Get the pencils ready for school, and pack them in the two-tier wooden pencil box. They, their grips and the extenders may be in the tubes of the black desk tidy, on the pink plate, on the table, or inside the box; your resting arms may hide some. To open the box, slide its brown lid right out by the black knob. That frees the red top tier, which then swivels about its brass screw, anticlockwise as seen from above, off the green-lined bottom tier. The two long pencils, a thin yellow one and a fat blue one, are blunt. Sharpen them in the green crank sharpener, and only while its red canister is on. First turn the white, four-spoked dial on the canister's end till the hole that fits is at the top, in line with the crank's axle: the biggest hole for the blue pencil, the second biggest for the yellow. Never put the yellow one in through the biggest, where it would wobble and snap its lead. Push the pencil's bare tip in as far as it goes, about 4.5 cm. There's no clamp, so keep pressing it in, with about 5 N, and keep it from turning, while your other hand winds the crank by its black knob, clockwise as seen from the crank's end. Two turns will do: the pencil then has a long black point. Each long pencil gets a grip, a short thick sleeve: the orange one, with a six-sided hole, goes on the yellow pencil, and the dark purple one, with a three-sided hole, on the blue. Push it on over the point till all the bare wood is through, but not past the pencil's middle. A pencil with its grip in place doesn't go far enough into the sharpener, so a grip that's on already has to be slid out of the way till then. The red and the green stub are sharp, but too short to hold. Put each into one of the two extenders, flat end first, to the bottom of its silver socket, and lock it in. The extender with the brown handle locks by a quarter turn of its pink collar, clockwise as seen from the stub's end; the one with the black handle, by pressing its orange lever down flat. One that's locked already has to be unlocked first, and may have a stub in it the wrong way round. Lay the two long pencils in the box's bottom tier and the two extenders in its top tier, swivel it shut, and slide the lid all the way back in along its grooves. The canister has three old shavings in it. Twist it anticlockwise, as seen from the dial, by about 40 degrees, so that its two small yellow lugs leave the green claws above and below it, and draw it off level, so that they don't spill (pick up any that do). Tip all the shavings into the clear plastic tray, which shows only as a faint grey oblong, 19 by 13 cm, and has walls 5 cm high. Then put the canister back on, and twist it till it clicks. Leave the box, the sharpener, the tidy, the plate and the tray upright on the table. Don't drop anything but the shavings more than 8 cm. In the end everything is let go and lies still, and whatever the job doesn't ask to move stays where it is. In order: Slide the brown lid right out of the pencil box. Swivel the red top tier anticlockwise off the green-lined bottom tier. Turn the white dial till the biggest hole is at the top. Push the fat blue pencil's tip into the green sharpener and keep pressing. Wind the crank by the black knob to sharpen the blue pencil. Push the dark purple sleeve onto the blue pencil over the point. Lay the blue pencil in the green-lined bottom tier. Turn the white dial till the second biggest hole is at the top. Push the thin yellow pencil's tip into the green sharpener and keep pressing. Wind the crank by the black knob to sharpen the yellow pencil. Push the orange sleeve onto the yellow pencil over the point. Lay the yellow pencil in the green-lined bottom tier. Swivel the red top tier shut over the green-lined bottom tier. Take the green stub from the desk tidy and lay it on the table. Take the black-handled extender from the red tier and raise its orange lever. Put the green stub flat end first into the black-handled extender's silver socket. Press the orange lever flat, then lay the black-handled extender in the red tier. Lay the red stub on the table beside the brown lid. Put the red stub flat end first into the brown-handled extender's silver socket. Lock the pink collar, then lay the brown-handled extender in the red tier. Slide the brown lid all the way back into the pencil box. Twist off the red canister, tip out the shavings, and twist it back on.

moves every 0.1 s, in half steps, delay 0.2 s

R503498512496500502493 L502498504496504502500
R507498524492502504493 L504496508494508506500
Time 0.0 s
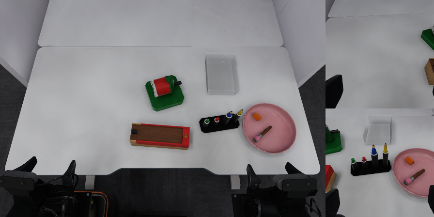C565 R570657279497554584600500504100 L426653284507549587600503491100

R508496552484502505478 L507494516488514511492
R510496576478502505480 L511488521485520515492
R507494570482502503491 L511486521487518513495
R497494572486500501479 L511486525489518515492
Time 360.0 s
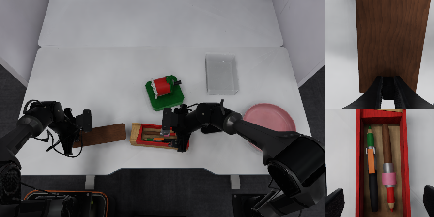C565 R507696315455589503508500600089 L421699312500600499519499402012

R514514495500502506500 L502498508508494500490
R516514495500502506500 L502500508508494500490
R512512497 L502496510506496500490
R508508498 L503492512506498500490
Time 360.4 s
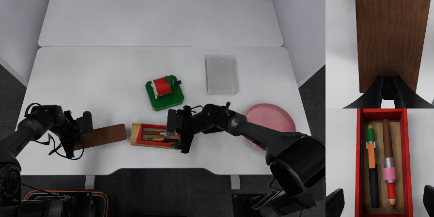C565 R509697314451587504509500600089 L421701310500600500523500403012

R504506498 L503490514
R504506496 L503490512
R504506496 L501490512
R504506496 L501488512
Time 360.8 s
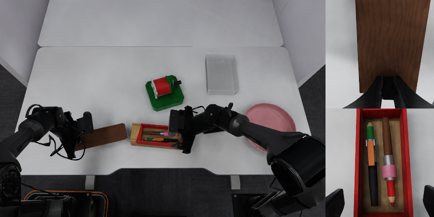C565 R509698314451587504509500600089 L421702310500600500524500403012

R504506498 L501490512
R502504500 L501490512
L500490510
L500494506
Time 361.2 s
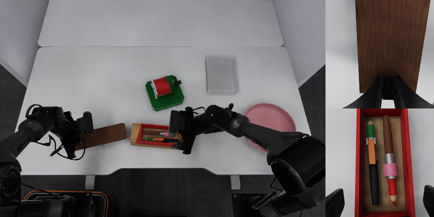C565 R510698314450587504509500600089 L421701311500600501524501403012

L500496504
hold
hold
hold
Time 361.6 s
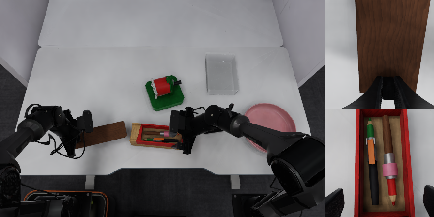C565 R510698314450587505510500600089 L421701312500600503524503403012

hold
R500508500 L502500496500500500505
R502516500 L504500494
R502532500 L504500492498500498500
R502544500 L504502490
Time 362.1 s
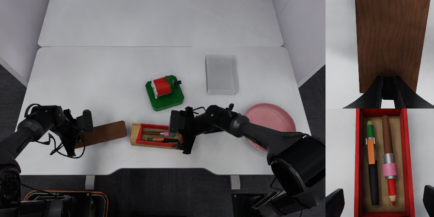C565 R510699314450587505510500600089 L421700312500600503524503403012

R500542500 L503504488
R500536500 L503504488
R500530500 L501504488
R500526498 L501504488
